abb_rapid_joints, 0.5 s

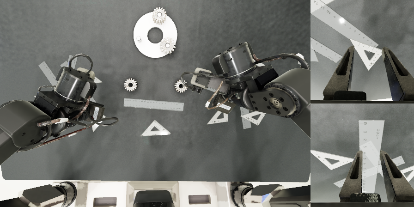R joints 29 103 -100 60 -15 -44, 349 -192 69, -2 -1 -100, 94 -34 -1, 27. L joints -33 95 -79 47 12 -13, 299 196 65, 2 0 -100, -29 -96 0, 41. Camera 380 -3 563, -16 1 -99, 1 -100 -1
T_ROB_R: MoveAbsJ [29.1,102.5,-99.8,59.9,-15.2,-43.7], vmax, fine, tool0;
T_ROB_R: g_MoveTo 27.1;
T_ROB_L: MoveAbsJ [-33.4,94.9,-78.6,47.1,12.0,-12.5], vmax, fine, tool0;
T_ROB_L: g_MoveTo 41.5;

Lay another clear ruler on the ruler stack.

T_ROB_R: MoveAbsJ [29.2,101.8,-99.4,59.7,-15.0,-43.9], vmax, fine, tool0;
T_ROB_R: g_MoveTo 14.4;
T_ROB_L: MoveAbsJ [0.8,100.4,-91.4,52.3,-3.4,-27.9], vmax, fine, tool0;
T_ROB_L: g_MoveTo 41.4;
